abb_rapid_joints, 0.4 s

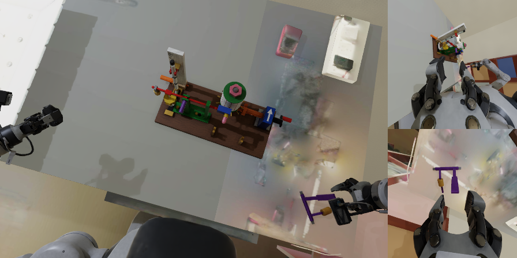R joints 77 -55 -109 -90 -93 -34 -64, 330 -457 166, -14 22 -97, 85 53 0, 49. L joints -14 33 7 -107 -61 -18 -55, 335 439 304, 74 -63 -24, -14 -49 86, 32. Camera 242 4 1031, 21 6 -98, 26 -97 0
T_ROB_R: MoveAbsJ [76.8,-54.5,-108.8,-89.6,-93.4,-34.4,-64.1], vmax, fine, tool0;
T_ROB_R: g_MoveTo 48.8;
T_ROB_L: MoveAbsJ [-13.6,33.3,6.7,-107.3,-61.3,-18.2,-55.2], vmax, fine, tool0;
T_ROB_L: g_MoveTo 31.9;

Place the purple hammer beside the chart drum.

T_ROB_R: MoveAbsJ [76.2,-53.0,-108.4,-92.1,-92.1,-34.5,-59.3], vmax, fine, tool0;
T_ROB_R: g_MoveTo 39.5;
